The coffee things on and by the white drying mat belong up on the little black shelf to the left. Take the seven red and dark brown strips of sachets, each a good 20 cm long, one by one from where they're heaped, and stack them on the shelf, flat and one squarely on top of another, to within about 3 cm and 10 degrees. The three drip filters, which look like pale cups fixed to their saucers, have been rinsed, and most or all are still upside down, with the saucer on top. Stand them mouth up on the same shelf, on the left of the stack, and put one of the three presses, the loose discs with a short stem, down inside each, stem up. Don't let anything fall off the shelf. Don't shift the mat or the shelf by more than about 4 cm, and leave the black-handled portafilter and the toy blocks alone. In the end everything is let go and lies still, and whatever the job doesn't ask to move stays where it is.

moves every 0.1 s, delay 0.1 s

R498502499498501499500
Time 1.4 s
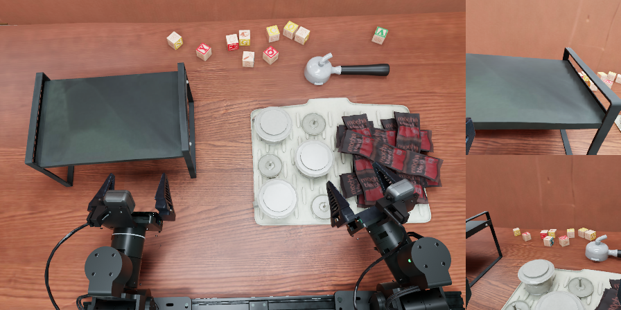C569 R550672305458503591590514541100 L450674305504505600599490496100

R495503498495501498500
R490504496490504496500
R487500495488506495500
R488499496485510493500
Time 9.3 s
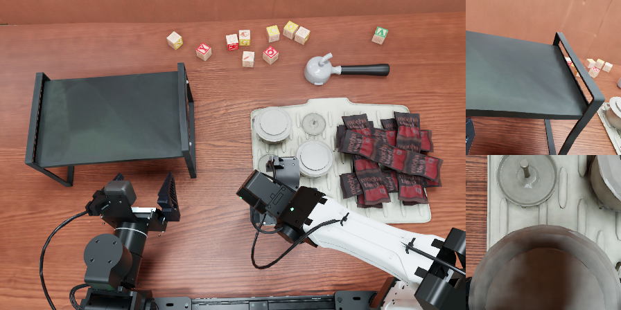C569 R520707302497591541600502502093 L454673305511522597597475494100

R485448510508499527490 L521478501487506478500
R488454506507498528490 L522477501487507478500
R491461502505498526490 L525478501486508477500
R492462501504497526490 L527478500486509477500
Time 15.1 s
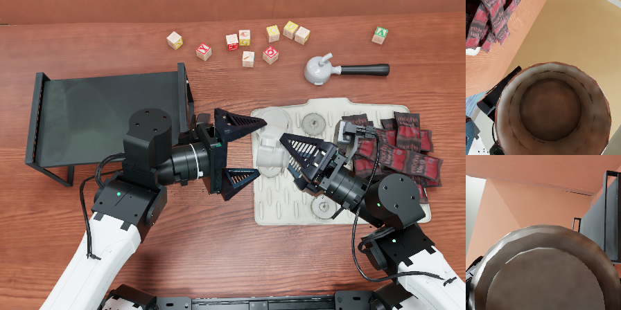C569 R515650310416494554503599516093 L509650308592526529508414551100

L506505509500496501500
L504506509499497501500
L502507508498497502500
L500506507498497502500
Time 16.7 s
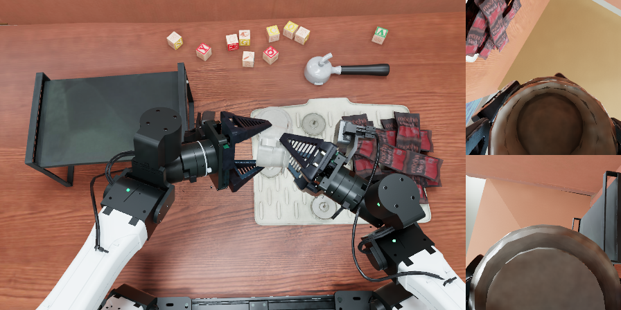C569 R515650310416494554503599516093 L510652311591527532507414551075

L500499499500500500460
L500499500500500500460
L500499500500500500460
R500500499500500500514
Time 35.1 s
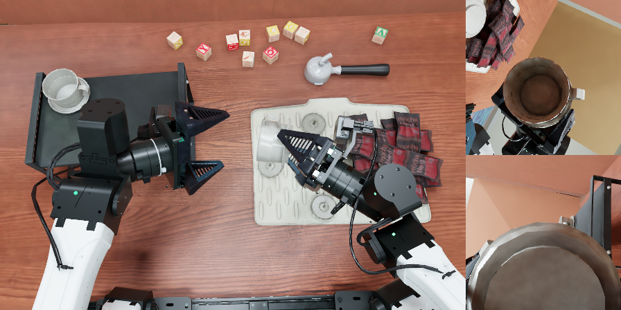C569 R515652312416499555508599514093 L494646310588531536511413547100

R498494491501499504490 L511509490494505494500
R499493492501499504490 L511510490494505494500
R500495494501500503490 L509509491495504495500
R500496494 L506508491495504496500
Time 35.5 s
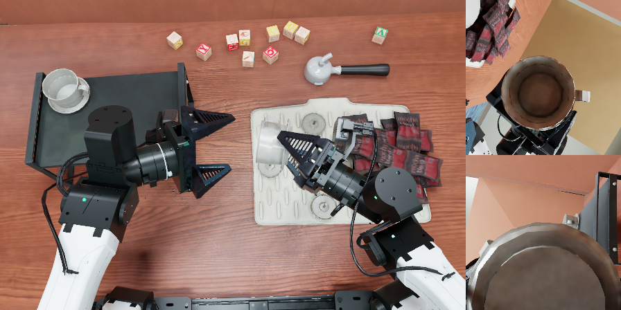C569 R514651311416497554506599514093 L496647309589528535508413548100

R500496494 L504507493495504497500
R500496494 L503507494497504498500
R500496495 L503507494497504498500
R500497497 L503507494497504498500
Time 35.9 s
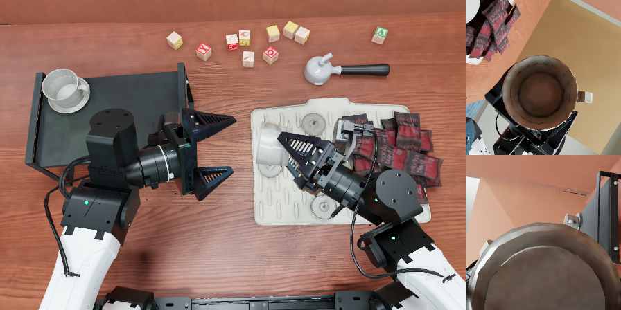C569 R514651310416496554505599515093 L496648308590527535507414550100

R500498498 L503505495498504498500
L502502497499503499500
L502502499
L501502500
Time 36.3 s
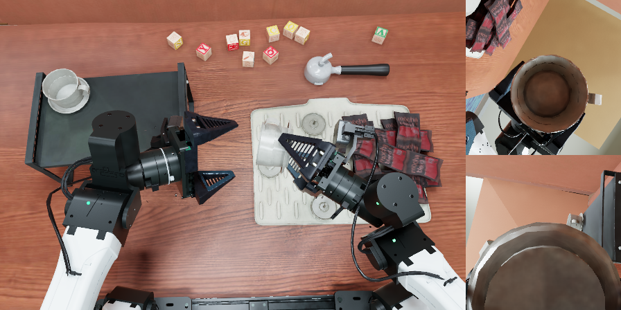C569 R514650310416495554504599516093 L497648306591526531507414551100

L500502501
L500502501
L500502501
hold
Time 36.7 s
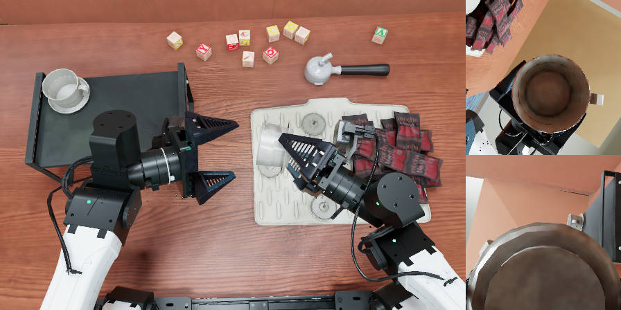C569 R514650310416495554504599516093 L497648307591526531507414551100

hold
L500500501498500501500
L501500502495500501500
L503496504489499502500
L505489506485499502500
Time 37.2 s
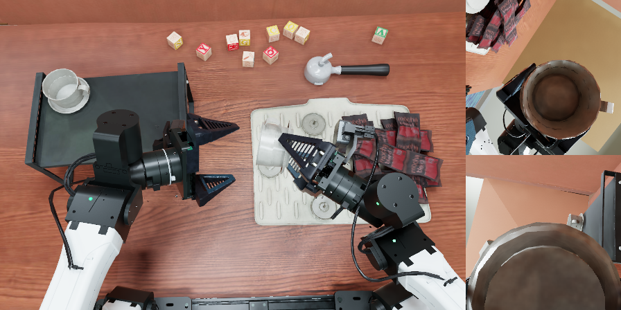C569 R514650310416495554504599516093 L497652306591531527509420559100

L505485509482499503500
L505487511480498504500
L503489510488498502500
L503489509488497502500
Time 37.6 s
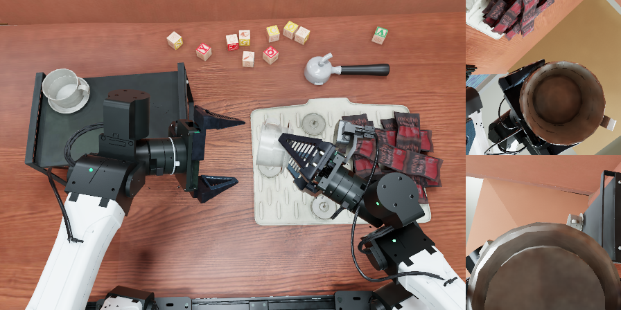C569 R514650310416495554504599515093 L499650308590539518512436576100

L503490507483497503500
L503490508487498503500
L502491509490498503500
L502492507489498503500
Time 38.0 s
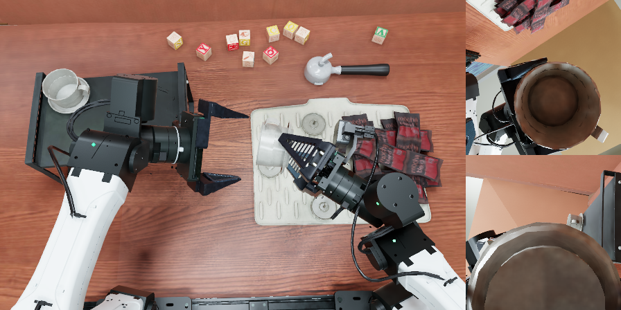C569 R514650310416495554504599515093 L500649308589544511514450586100

L502492507493498502500
L501494506497497501500
L499494504
L499494503
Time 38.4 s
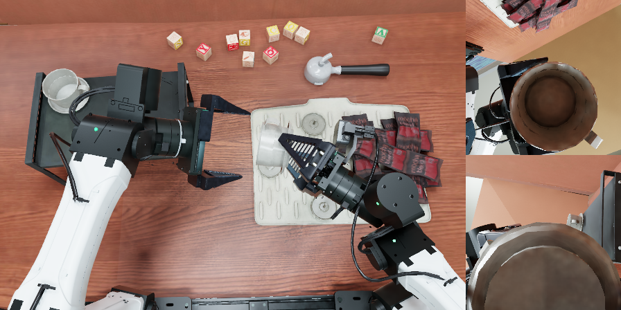C569 R514650310416495554504599515093 L501648309589545508514456589100

L499494503
L499494503
L499494503
L499496502
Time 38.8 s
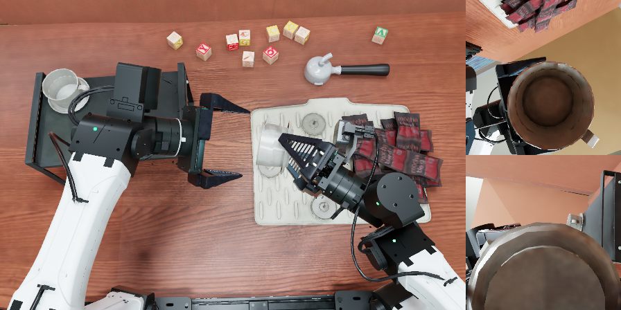C569 R514650310416495554504599515093 L501647310588546510513456589100

L500498500
hold
hold
L508503500
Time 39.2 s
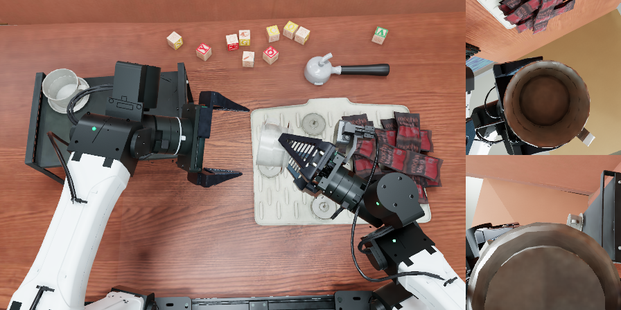C569 R514650310416495554504599515093 L501647310588546510512457589100

L515505500
L514508499
L511514497496499501500
L509515498496499501500
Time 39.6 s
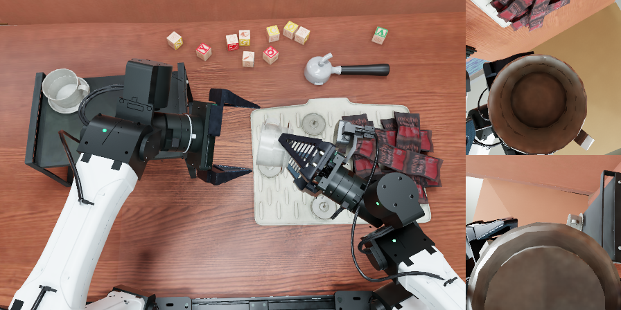C569 R514650310416495554504599515093 L505647311589545511513453587100

L509514498496499501500
L507514498496499501500
L506514498496499501500
L506515499496499501500
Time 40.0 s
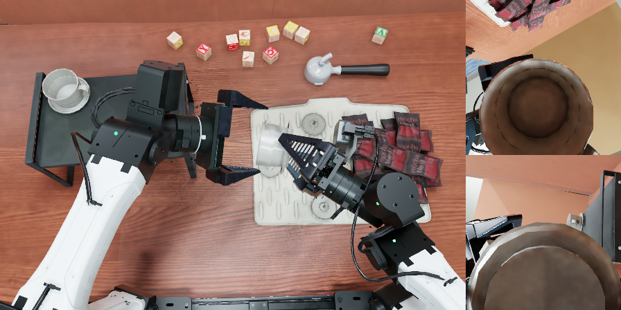C569 R514650310416495554504599515093 L509648311589545511513454588100

L507514499497499501500
L505514499497499501500
L502514498496499502500
L500513498496500502500
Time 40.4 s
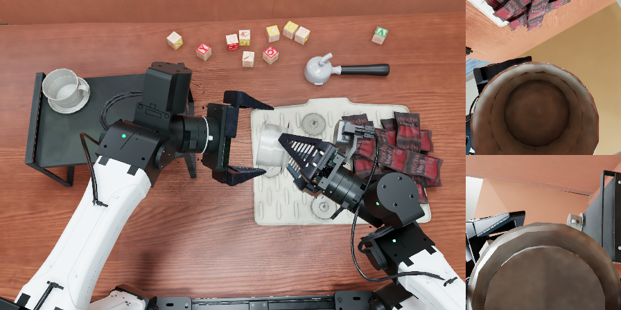C569 R514650310416495554504599515093 L511649311589545511512454588100

L500512498497500501500
L500511498
L499511498497500501500
L500508499
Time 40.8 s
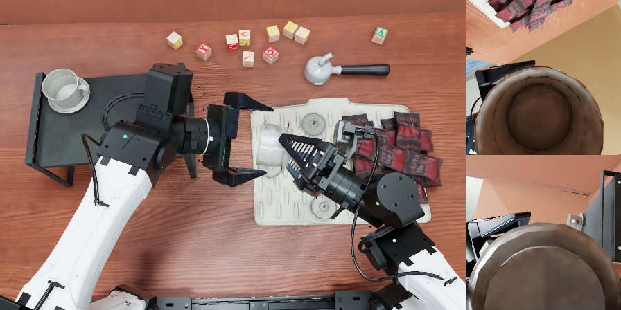C569 R514650310416495554504599515093 L511650311589545511512455589100

L500506500
L500504500
L500503500
hold
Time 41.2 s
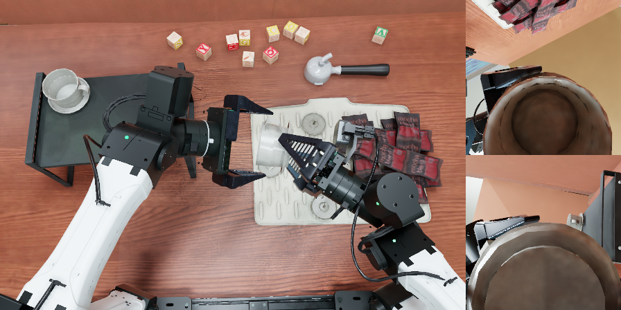C569 R514650310416495554504599515093 L510651311588546510513456589100

hold
hold
hold
L500500501500500500460
L500500501500500500460
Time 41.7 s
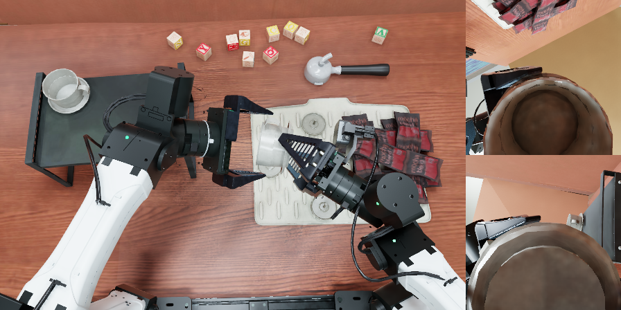C569 R514650310416495554504599515093 L511652311588546510513456589079

L500500500500500500460
L500500501500500500460
L500500500500500500460
L500500500500500500460
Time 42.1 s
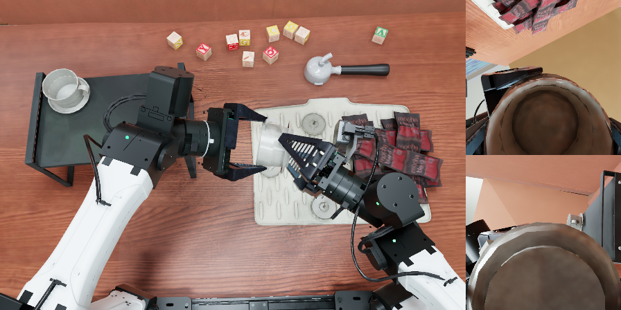C569 R514650310416495555505599515093 L511652311588546510513456589075

R500500500500500500514
R500500500500500500509
R500500500500500500508
hold
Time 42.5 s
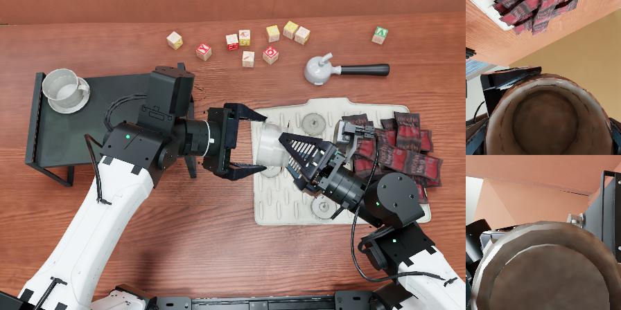C569 R514650310416495555504599515100 L511652311588546510513457589075

L500498499
L500497499
R507501499 L493497500
R515501498 L485497502
R521504498498501498500 L477492503506502502490
R522505499496503495500 L472484507512502504490
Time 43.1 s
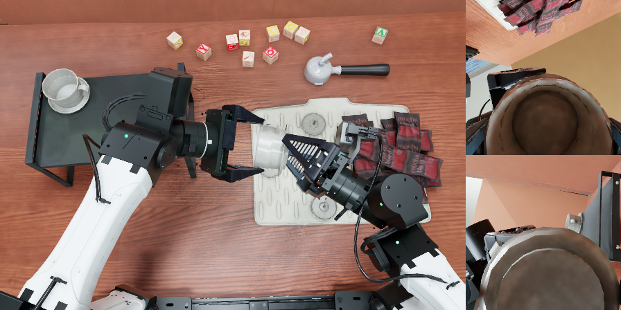C569 R518651310417497556505599514100 L507654310587549508513461591075

R516511500492505491500 L471473511521504506490
R510511503492507487500 L469467513526505508490
R507503508494509485500 L464475514526506513490
R508498513496512484500 L459484515525507516490
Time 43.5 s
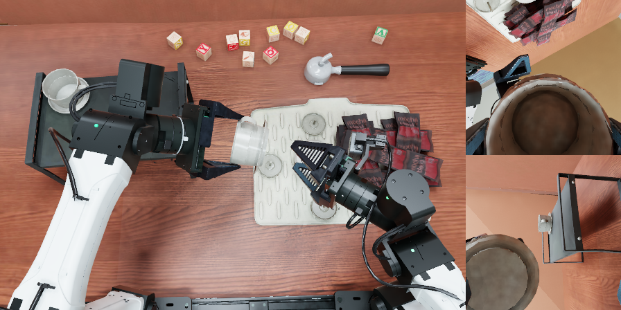C569 R522661308421519558520598495100 L497647311583555513519451585075

R507499514496513483500 L457492517523508519490
R508503516495515482500 L455496517522508521490
R508504517495515482500 L454497517521508523490
R509508519493516481500 L453499516520508524490
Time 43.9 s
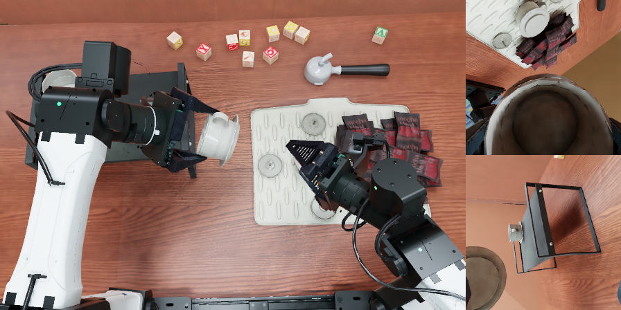C569 R523664309432540561538591482100 L483647314571568516534446577075

R510509519493517481500 L452501515518508524490
R511507519493517482500 L451503514516508525490
R511508518493517482500 L450503513514507525490
R511508518492517482500 L450503512513507525490
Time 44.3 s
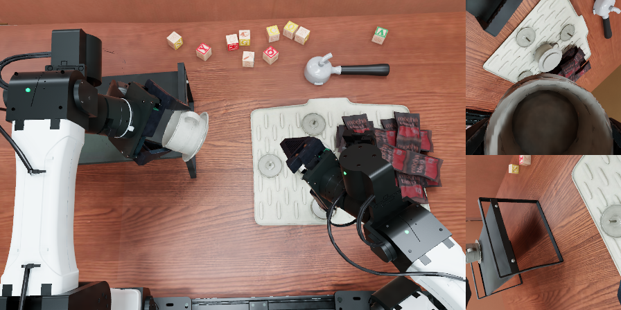C569 R524673311451564560555576464100 L469649318556580522551446567075

R510506518492517483500 L449504512513507526490
R510507518492518483500 L449505511512506526490
R509508517492518483500 L449505510511506526490
R509509516492518483500 L448504511510506526490
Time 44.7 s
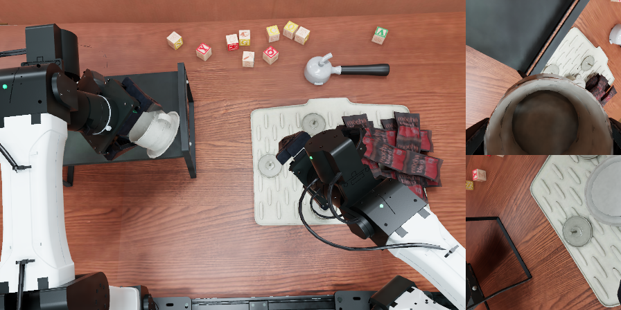C569 R526679313474580554564556448100 L455651321537589528566454560075

R508509516492517483500 L447504511510506527490
R508509516492517483500 L447504511510505527490
R507509517493517483500 L447505509508505527490
R506510516493517483500 L447507504506504527490
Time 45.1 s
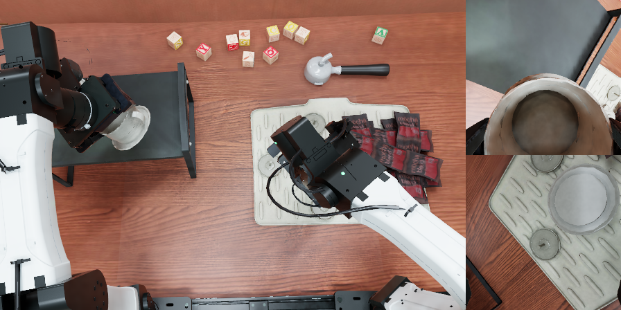C569 R528685315499591542566532433100 L441654325517592536578465552075

R506511516493517483500 L447506503507504527490
R505511516494516484500 L448504501507504527490
R504506515498512489500 L462498496505503521490
R505507513499511490500 L466495495504503519490
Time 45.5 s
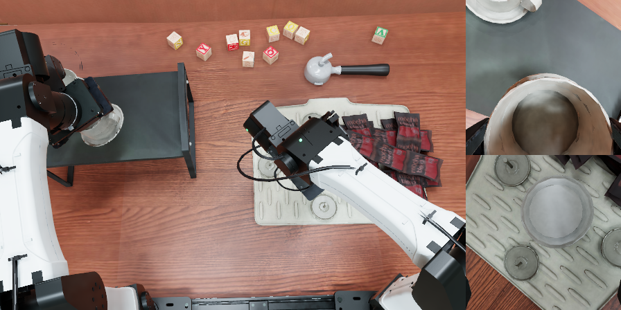C569 R529690318520593530561512422100 L427658328499591541586480548075

R506507512499510490500 L468495497504503517490
R506510513498509490500 L468495497504502517490
R506510512498508491500 L472496496503502515490
R507508511500506494500 L476494495503501513490
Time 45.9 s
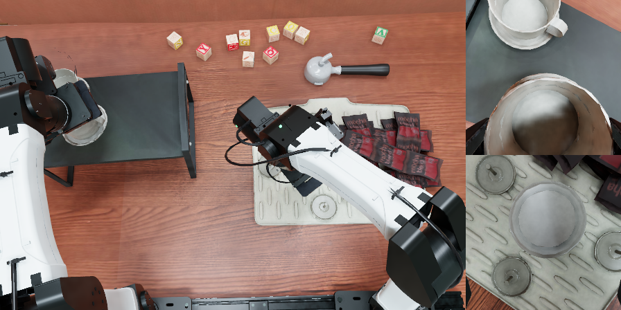C569 R530694319530593522558501418100 L420660330489589545589489544075

R507507511502505496500 L479492495503501512490
R509506511503505496500 L481491494503500510490
R511508511502505496500 L483491495503500510490
R511510510501504496500 L483491495503500509490
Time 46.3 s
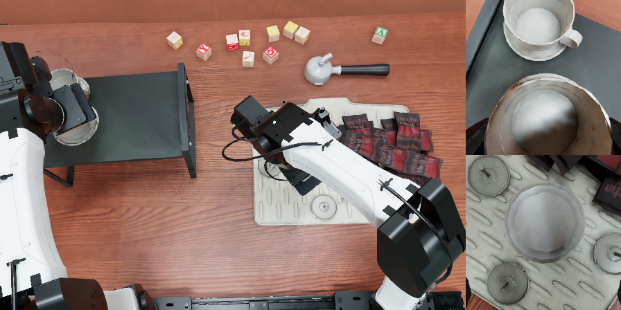C569 R531695320532592521556500417100 L416660330484587547590494542075

R511511509501504496500 L483492495503500509490
R511510507500504495500 L484491494503499508490
R511509504500503495500 L488490493502499507490
R510507504500503495500 L490489494502499506490
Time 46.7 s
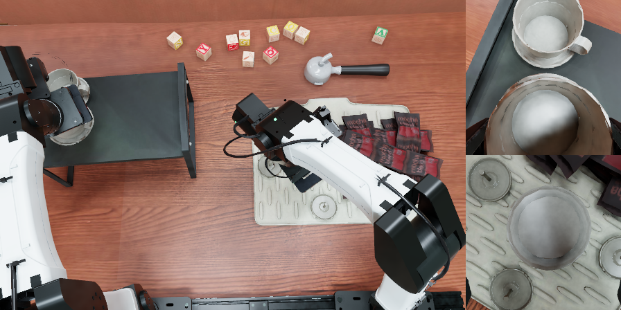C569 R531697321533592521555500417100 L414661330481586548591497541075

R510506504501503496500 L491489494502499505490
R509505504501503496500 L491489494502498505490
R510505504501503496500 L491489494502498505490
R508505503500502496500 L493491495502499504490
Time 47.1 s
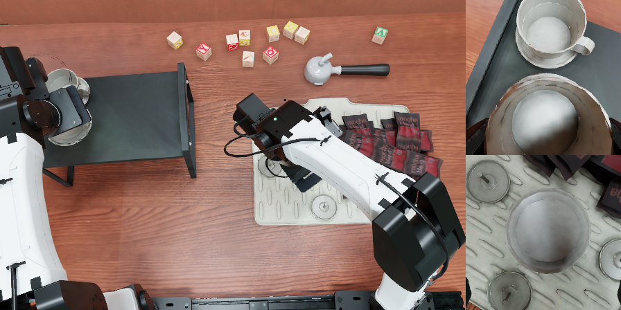C569 R532697322534592521554499416100 L413660330479585548591499542075

R505504501 L495495498
R502502501 L498499499
hold
hold
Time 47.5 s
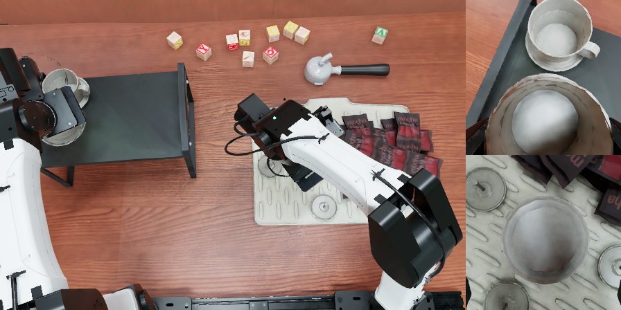C569 R534698322537591521554498416100 L412658329476584549591501542075

hold
R502504501 L496504500
R505508503 L492507499
R511517505 L486516498
R514523506 L485521498
